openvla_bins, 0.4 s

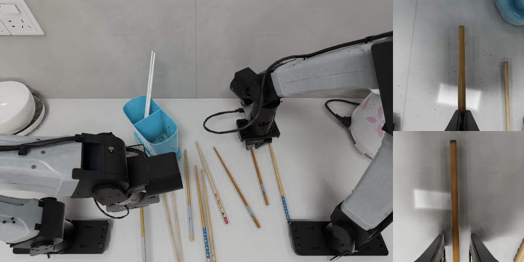R 162 42 647, 2 59 81, 99 -11 5, 23. L -134 149 520, -6 35 94, 98 -16 12, 5. Camera 572, -1 -56 -83

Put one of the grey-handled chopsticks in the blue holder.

128 128 128 128 128 128 59 141 49 80 204 178 141 1
